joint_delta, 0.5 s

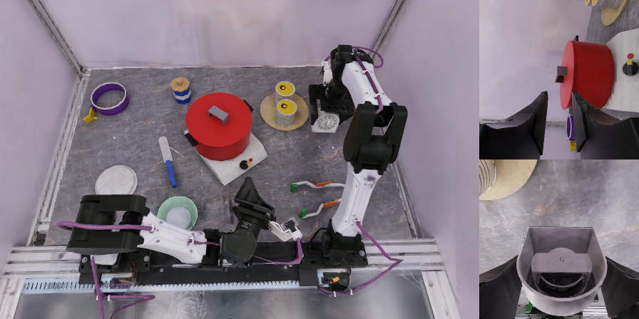R joints -5 122 106 -66 0 -2, 416 -339 105, 15 1 -99, -4 -100 -2, 79. L joints -93 106 49 53 -70 78, 145 -77 200, 91 -40 -2, -9 -14 -99, 29. Camera -150 -31 903, 47 -2 -88, -2 -100 1

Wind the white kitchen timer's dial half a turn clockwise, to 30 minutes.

R500515437588501504459 L500500500500500500501
